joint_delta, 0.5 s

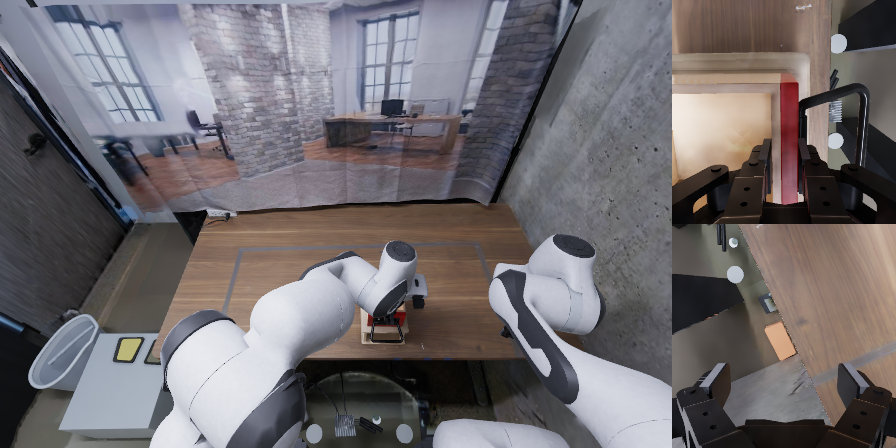R joints -6 -43 -18 -156 -13 114 -122, 294 -386 286, 0 0 -100, 90 -44 0, 73. L joints -24 -1 -19 -136 -1 135 4, 362 -87 188, 0 0 -100, -100 3 0, 15. Camera -57 46 1089, 66 2 -75, -1 -100 -3

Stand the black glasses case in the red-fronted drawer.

R500500500500500501500500 L500499500497499505501565
